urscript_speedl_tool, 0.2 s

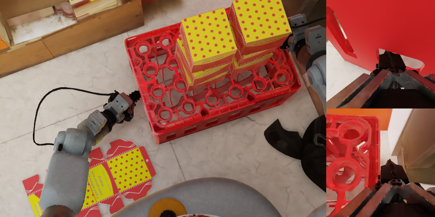R 340 1171 510, -18 66 72, 95 -7 31, 0. L -62 1289 342, 61 45 65, 70 8 -71, 0. Camera 1365, 0 98 21, 100 0 0

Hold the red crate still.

speedl(in_tool([0.000, 0.000, 0.000, 0.00, 0.00, 0.00]), a=5) # right
rq_move(255) # right
speedl(in_tool([0.002, 0.001, 0.001, 0.00, 0.00, 0.00]), a=5) # left
rq_move(255) # left
